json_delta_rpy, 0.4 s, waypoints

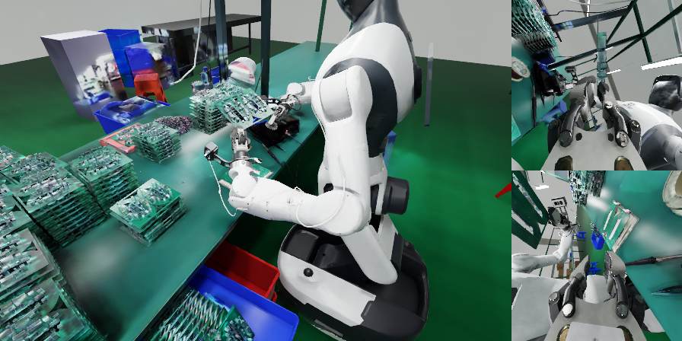R 357 -66 162, 5 95 -29, 27 -30 -92, 25. L 332 225 282, 54 -74 40, -36 22 90, 4. Camera -118 861 703, 40 -67 -62, -86 -51 0

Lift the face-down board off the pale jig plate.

{"right": {"position": {"x": -38.3, "y": 63.7, "z": -56.3}, "rotation": {"roll": -4.6, "pitch": 8.3, "yaw": -14.4}, "grip": 0.22}, "left": {"position": {"x": -6.9, "y": 73.7, "z": 6.5}, "rotation": {"roll": -15.8, "pitch": 9.6, "yaw": 16.8}, "grip": 0.00}}
